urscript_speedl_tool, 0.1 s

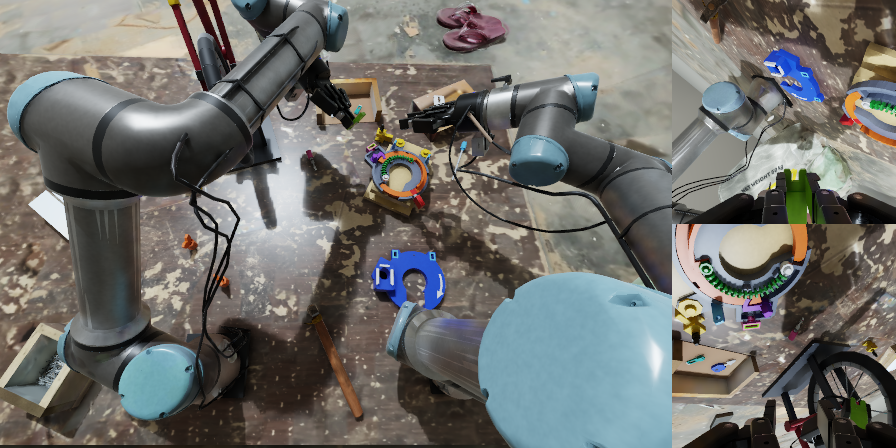R 182 515 457, -73 59 35, -61 -32 -72, 38. L 44 518 454, 63 29 -73, 49 59 65, 20. Camera 780, 2 93 36, 100 -2 0

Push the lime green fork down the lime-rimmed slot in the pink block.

speedl(in_tool([0.000, 0.000, 0.000, 0.00, 0.00, 0.00]), a=5) # right
rq_move(145) # right
speedl(in_tool([0.051, 0.130, 0.053, -0.06, -0.32, 0.41]), a=5) # left
rq_move(255) # left
